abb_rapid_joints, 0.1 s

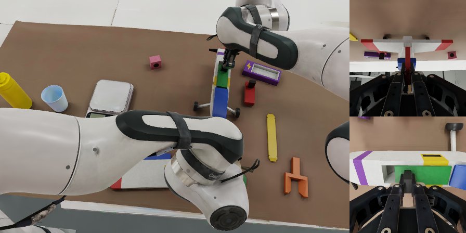R joints 19 23 3 -90 4 116 115, 626 -130 141, 0 9 -100, -100 7 1, 13. L joints -34 6 -42 -125 77 124 61, 349 -106 153, 81 -4 -59, 5 100 1, 9. Camera -4 8 856, 49 3 -87, 9 -100 2
T_ROB_R: MoveAbsJ [18.5,23.1,3.1,-90.5,4.4,116.2,114.7], vmax, fine, tool0;
T_ROB_R: g_MoveTo 13.0;
T_ROB_L: MoveAbsJ [-33.7,6.2,-41.5,-125.3,76.7,124.0,60.9], vmax, fine, tool0;
T_ROB_L: g_MoveTo 9.3;

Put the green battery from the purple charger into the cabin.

T_ROB_R: MoveAbsJ [20.9,26.1,1.5,-85.9,-0.3,112.7,118.6], vmax, fine, tool0;
T_ROB_R: g_MoveTo 0.0;
T_ROB_L: g_MoveTo 0.0;
